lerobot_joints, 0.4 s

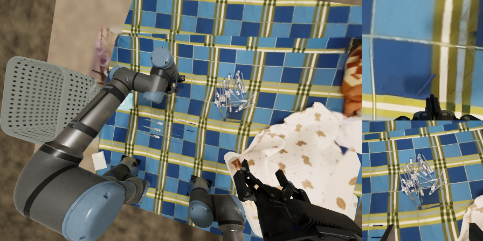R joints -72 -52 -111 -78 80 17, 370 -318 438, 51 -2 -86, -3 -100 0, 88. L joints -96 -121 -92 -57 90 -198, 630 52 55, 0 0 -100, -20 98 0, 5. Camera 465 -113 781, -7 11 -99, 23 -97 -12
{"right_j1.pos": -72.4, "right_j2.pos": -52.3, "right_j3.pos": -111.1, "right_j4.pos": -77.7, "right_j5.pos": 80.5, "right_j6.pos": 16.6, "right_grip.pos": 100, "left_j1.pos": -95.9, "left_j2.pos": -120.9, "left_j3.pos": -92.2, "left_j4.pos": -56.9, "left_j5.pos": 90.1, "left_j6.pos": -197.6, "left_grip.pos": 6}

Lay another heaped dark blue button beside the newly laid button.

{"right_j1.pos": -72.4, "right_j2.pos": -52.3, "right_j3.pos": -111.1, "right_j4.pos": -77.7, "right_j5.pos": 80.5, "right_j6.pos": 16.6, "right_grip.pos": 100, "left_j1.pos": -105.6, "left_j2.pos": -108.7, "left_j3.pos": -111.4, "left_j4.pos": -49.9, "left_j5.pos": 90.2, "left_j6.pos": -242.6, "left_grip.pos": 0}
